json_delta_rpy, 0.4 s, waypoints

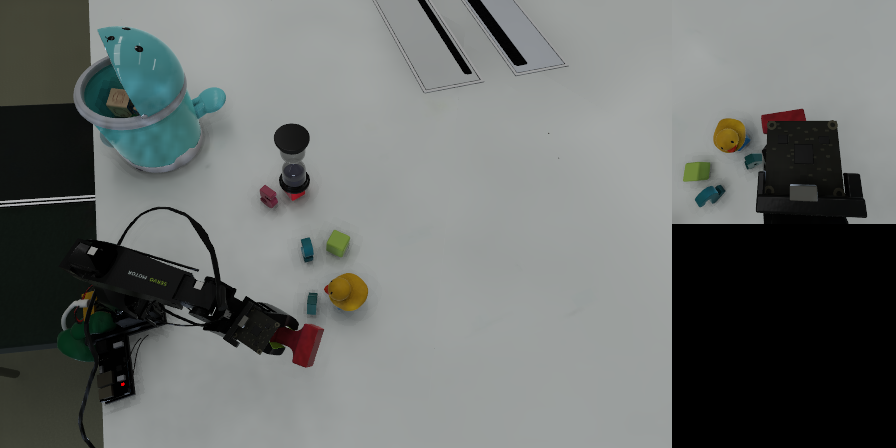R 151 -99 93, 53 -37 -76, -75 -63 -21, 19. Camera 148 -200 523, 21 43 -88, 94 -34 6

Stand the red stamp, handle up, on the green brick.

{"arm": {"position": {"x": 3.1, "y": 14.7, "z": 6.0}, "rotation": {"roll": 10.1, "pitch": -7.9, "yaw": -11.1}, "grip": 0.00}}
